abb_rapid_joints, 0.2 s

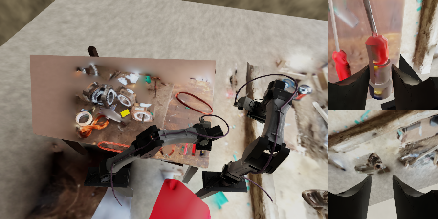R joints -25 86 87 -77 0 -92, 263 -472 223, 23 -11 -97, 89 -38 25, 35. L joints -72 141 121 -49 -10 -63, 167 -211 28, 27 -27 -92, -16 -96 24, 34. Camera -182 15 982, 53 1 -85, 3 -100 1
T_ROB_R: MoveAbsJ [-25.0,85.9,87.5,-77.0,0.2,-91.7], vmax, fine, tool0;
T_ROB_R: g_MoveTo 34.6;
T_ROB_L: MoveAbsJ [-71.9,141.4,121.1,-49.3,-9.9,-63.0], vmax, fine, tool0;
T_ROB_L: g_MoveTo 34.2;

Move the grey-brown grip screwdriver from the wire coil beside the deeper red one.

T_ROB_R: g_MoveTo 33.9;
T_ROB_L: MoveAbsJ [-71.8,140.8,120.2,-48.4,-9.7,-62.9], vmax, fine, tool0;
T_ROB_L: g_MoveTo 47.3;
